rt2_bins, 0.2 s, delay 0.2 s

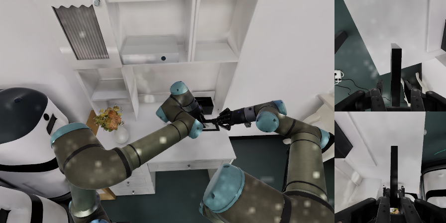R 479 -259 311, 31 72 -62, -95 26 -18, 15. L 496 -203 280, 2 -51 -86, 95 -25 17, 43. Camera -75 13 988, 69 -1 -72, -4 -100 -2

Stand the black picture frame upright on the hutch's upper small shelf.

0 128 128 128 128 128 128 255 129 128 128 128 128 130 245
